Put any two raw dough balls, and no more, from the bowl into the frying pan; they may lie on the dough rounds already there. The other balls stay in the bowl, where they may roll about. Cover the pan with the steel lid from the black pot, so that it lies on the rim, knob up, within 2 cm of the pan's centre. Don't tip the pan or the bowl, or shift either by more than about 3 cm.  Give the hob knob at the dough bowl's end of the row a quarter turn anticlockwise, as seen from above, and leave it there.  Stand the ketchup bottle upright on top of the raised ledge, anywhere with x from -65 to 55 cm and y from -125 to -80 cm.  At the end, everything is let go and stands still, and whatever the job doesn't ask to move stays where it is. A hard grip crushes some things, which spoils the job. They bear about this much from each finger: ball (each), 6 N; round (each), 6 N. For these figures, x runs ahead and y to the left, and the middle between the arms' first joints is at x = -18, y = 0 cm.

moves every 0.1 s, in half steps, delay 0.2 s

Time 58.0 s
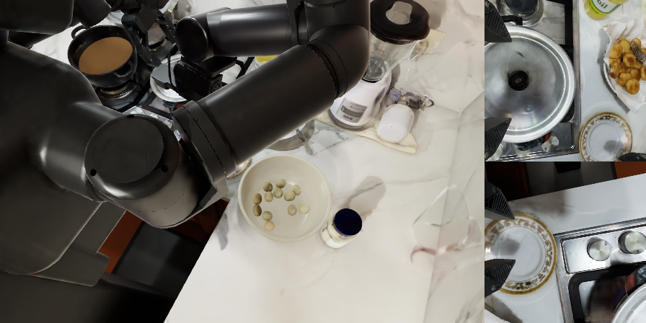C564 R475687360499600500557500582046e532576334 L448671420537592489458506409085e353626386

done
